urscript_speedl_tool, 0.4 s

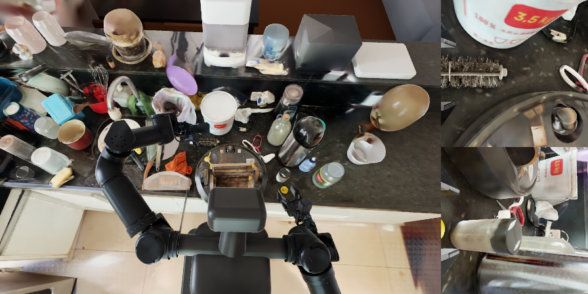R 321 1095 259, -29 34 89, 95 0 31, 62. L -94 1079 529, 47 87 14, -2 17 -99, 61. Camera 1147, 0 91 41, 100 -1 0

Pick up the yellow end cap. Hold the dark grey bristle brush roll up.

speedl(in_tool([-0.004, -0.002, 0.002, 0.00, 0.00, 0.00]), a=5) # right
rq_move(107) # right
speedl(in_tool([-0.001, -0.003, 0.008, -0.01, 0.03, 0.01]), a=5) # left
rq_move(111) # left
